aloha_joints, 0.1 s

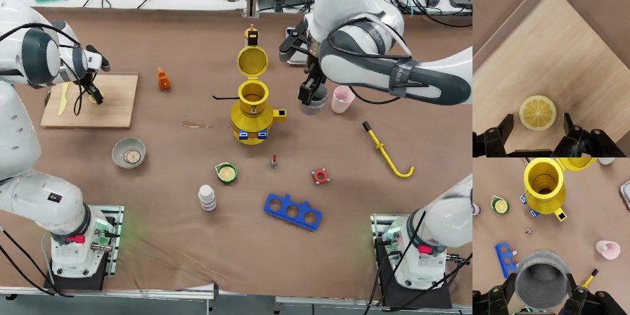R joints 36 -17 13 -123 2 106 -8, 300 -171 364, 0 -1 -100, 83 -56 1, 70. L joints -15 23 20 -133 -16 154 61, 508 588 34, 1 1 -100, -70 -71 -1, 72. Camera -285 17 1158, 44 2 -90, 3 -100 -1
[-0.254, 0.393, 0.346, -2.328, -0.278, 2.695, 1.067, 0.84, 0.627, -0.299, 0.219, -2.150, 0.041, 1.854, -0.146, 0.83]

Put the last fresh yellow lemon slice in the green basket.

[-0.241, 0.416, 0.335, -2.309, -0.289, 2.697, 1.080, 0.84, 0.627, -0.299, 0.219, -2.150, 0.041, 1.854, -0.146, 0.36]
